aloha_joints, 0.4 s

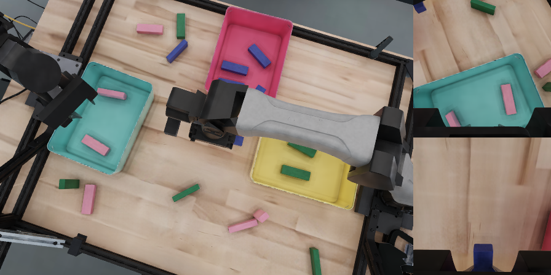R joints 0 140 127 -75 0 -4, 4 -22 58, -1 3 -100, 100 6 -1, 21. L joints -14 44 44 -61 5 7, -45 311 136, -20 -45 -87, -93 38 1, 38. Camera -119 1 710, 16 5 -99, 31 -95 0
[-0.241, 0.770, 0.763, -1.059, 0.086, 0.128, 0.52, 0.001, 2.441, 2.216, -1.313, -0.007, -0.067, 0.28]

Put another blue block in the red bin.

[-0.450, 0.764, 0.768, -1.033, 0.115, 0.162, 0.53, -0.070, 2.423, 2.431, -1.388, -0.008, -0.036, 0.11]
